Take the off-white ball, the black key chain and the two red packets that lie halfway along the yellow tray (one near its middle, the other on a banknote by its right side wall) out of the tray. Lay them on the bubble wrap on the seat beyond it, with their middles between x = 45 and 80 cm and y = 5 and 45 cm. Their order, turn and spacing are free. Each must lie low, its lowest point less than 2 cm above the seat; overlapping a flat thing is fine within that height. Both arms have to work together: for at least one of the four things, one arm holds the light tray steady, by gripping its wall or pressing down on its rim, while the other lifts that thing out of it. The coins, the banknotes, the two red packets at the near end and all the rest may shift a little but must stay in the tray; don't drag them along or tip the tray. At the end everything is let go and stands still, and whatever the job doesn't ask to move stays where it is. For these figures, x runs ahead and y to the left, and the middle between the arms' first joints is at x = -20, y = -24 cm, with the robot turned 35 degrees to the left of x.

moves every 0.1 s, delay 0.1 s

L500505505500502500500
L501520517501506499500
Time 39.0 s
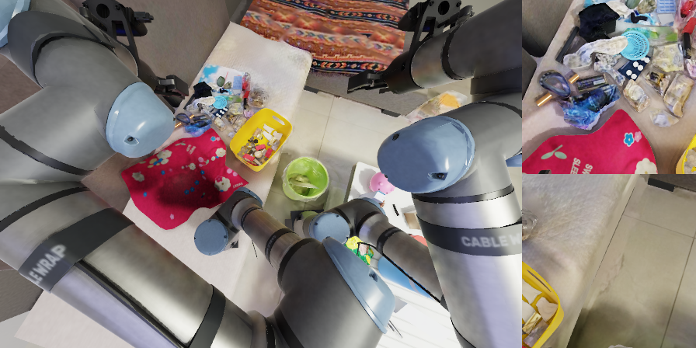C573 R573589338497586551600502502088 L439591332496588547600502505088

L504544534502513497500
L511571550503520495500
L523599562504527493500
L522584551503523494500
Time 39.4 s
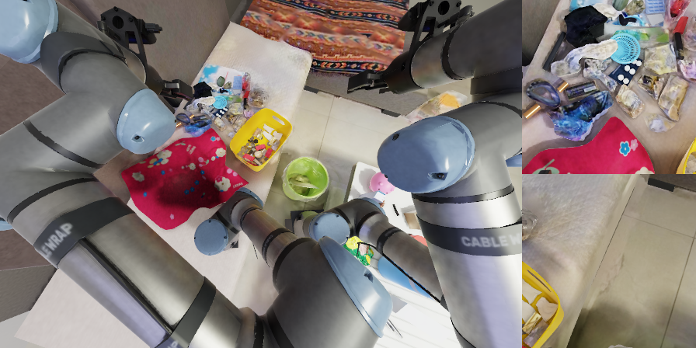C573 R573589338497586551600502502088 L440600339502587549600500496088

L536600550504526493500
L552611544505529493500
L545590533504523494500
L559600526505526493500
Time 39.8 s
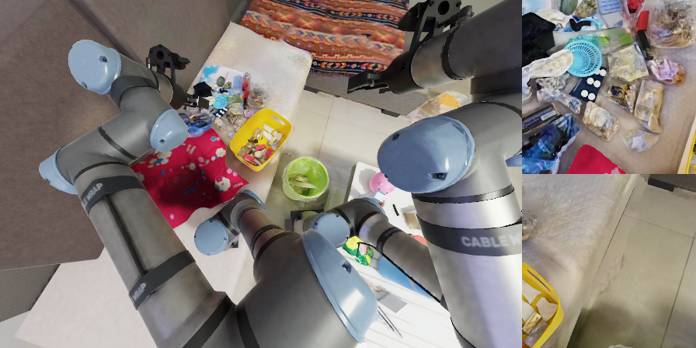C573 R573589338497586551600502502088 L447624352517585549596495474088

L568601516506526493500
L576601507506527492500
L575592499506525493500
L562571494505520494500
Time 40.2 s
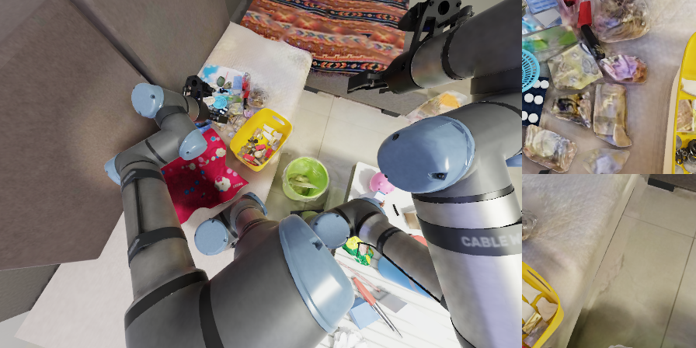C573 R573589338497586551600502502088 L462648357533582547588491454088

L543546493503513496500
L526527495502508497500
L514513497501504498500
L507506499
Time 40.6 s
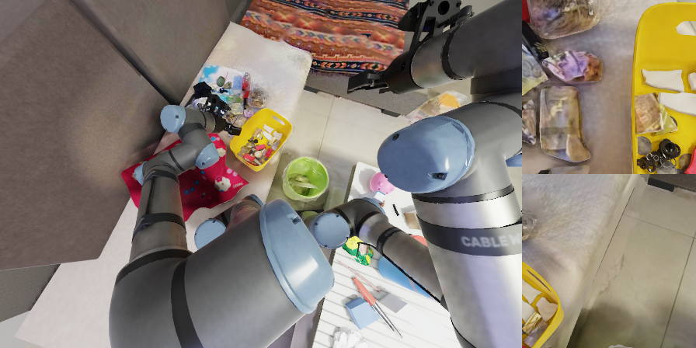C573 R573589338497586551600502502088 L474662356542579545581490442088

L503503499
L502501500
hold
hold
